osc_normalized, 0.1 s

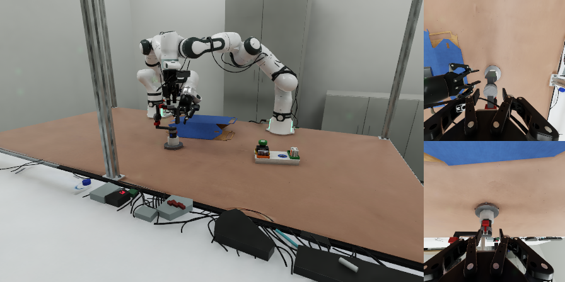R 493 38 134, 67 12 -73, -15 99 3, 50. L 561 31 257, 2 1 -100, 100 8 2, 62. Camera 1665 804 487, -85 -41 -32, -43 90 0

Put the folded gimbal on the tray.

[-0.041, -0.005, 0.045, 0.004, -0.001, 0.001, -0.13, 0.000, 0.000, 0.000, -0.001, 0.003, -0.148, -0.40]
